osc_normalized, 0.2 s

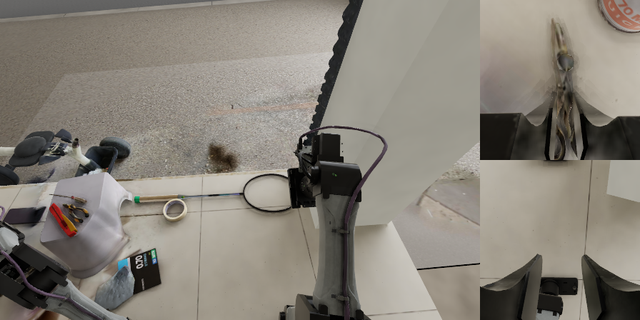R 276 -252 301, 47 1 -88, 0 -100 -1, 42. L 217 682 18, -43 49 -76, 75 66 -1, 16. Camera -42 -57 886, 64 -4 -77, -7 -100 0

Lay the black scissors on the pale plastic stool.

[0.000, 0.000, 0.000, 0.000, 0.000, 0.000, 0.03, 0.006, 0.015, 0.241, 0.053, -0.026, -0.011, 1.00]
